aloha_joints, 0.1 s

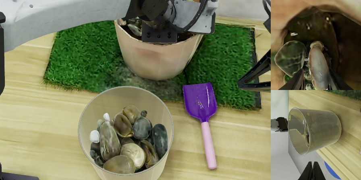R joints 9 77 67 -80 -54 -4, 188 -142 224, -13 80 -59, 18 -57 -80, 4. L joints -47 109 91 -43 -16 46, 356 1 148, 51 -15 -85, -86 -7 -51, 30. Camera -125 1 740, 47 6 -88, 13 -99 0
[-0.815, 1.903, 1.586, -0.758, -0.275, 0.795, 0.31, 0.164, 1.340, 1.172, -1.392, -0.937, -0.077, 0.04]

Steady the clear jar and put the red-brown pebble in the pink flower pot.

[-0.823, 1.889, 1.590, -0.774, -0.282, 0.789, 0.37, 0.164, 1.340, 1.172, -1.392, -0.937, -0.077, 0.04]
